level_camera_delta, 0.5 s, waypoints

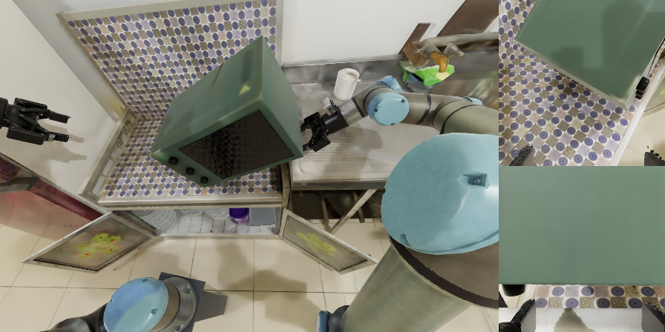R 125 565 486, -80 60 -4, -1 6 100, 87. L -547 355 401, 53 79 31, 51 0 -86, 88. Camera 752, -8 82 56, 100 9 0

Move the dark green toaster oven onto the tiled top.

R493498501500500500501 L500500500500500500500
